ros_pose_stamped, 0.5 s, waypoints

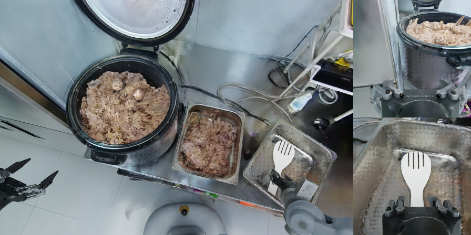R 278 -391 31, 52 -29 -80, -50 -87 0, 51. L 302 458 274, 75 -32 -58, -39 -92 0, 102. Camera 180 52 876, 40 -1 -91, -4 -100 0
right_pose: {position: {x: 0.2785, y: -0.3907, z: 0.0312}, orientation: {x: 0.917, y: -0.244, z: 0.306, w: 0.079}}
right_gripper: {position: 0.0514}
left_pose: {position: {x: 0.3018, y: 0.4578, z: 0.2740}, orientation: {x: 0.870, y: -0.178, z: 0.450, w: 0.090}}
left_gripper: {position: 0.1018}

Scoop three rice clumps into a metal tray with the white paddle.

right_pose: {position: {x: 0.2767, y: -0.3906, z: 0.0105}, orientation: {x: 0.917, y: -0.242, z: 0.306, w: 0.080}}
right_gripper: {position: 0.0507}
